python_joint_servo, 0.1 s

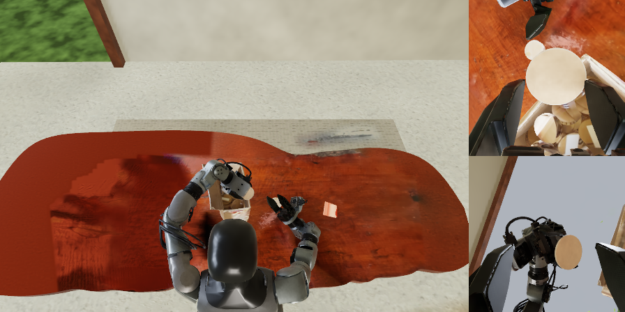R joints -45 -22 -20 56 55 65 89, 327 -130 177, 54 64 55, 28 48 -83, 64. L joints -109 37 -88 40 -42 -15 -73, 337 -24 209, -8 -59 -80, -73 58 -36, 49. Camera -127 -7 1117, 57 2 -82, 2 -100 -2
right.servo_j([-0.779, -0.393, -0.341, 0.983, 0.967, 1.133, 1.552])
right.gripper.move(0.064)
left.servo_j([-1.906, 0.647, -1.540, 0.703, -0.727, -0.261, -1.273])
left.gripper.move(0.049)

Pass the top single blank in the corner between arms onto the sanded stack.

right.gripper.move(0.063)
left.servo_j([-1.795, 0.592, -1.468, 0.795, -0.814, -0.341, -1.223])
left.gripper.move(0.044)
